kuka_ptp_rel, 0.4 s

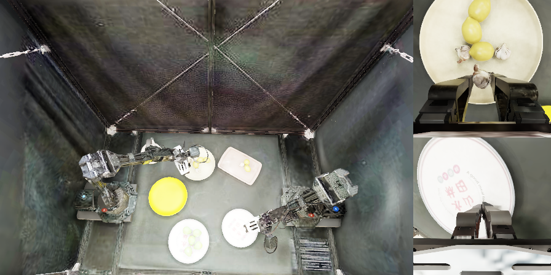R joints 22 -3 62 -1 7 -89, -105 -204 17, -16 36 -92, 35 -85 -39, 0. L joints 32 8 31 -7 30 15, 201 115 62, 13 -33 -94, -93 -37 1, 22. Camera -233 1 1252, 45 1 -89, 3 -100 0

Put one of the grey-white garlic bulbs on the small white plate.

L: PTP_REL {A1 -0.01, A2 0.08, A3 -0.09, A4 0.01, A5 0.00, A6 -0.01}
L: GRIP(0.0)
